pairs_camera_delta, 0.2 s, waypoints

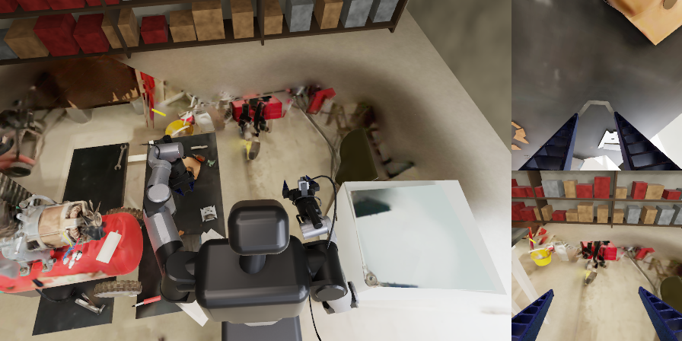R 189 41 1292, -20 -69 69, 98 -21 7, 103. L -338 105 1358, 10 63 77, 86 -45 25, 46. Camera 1272, -2 -50 -86

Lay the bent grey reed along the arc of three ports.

L: position x=+44 y=+23 z=-14 rotation rx=-3.2 ry=+4.7 rz=+4.2 grip=-2
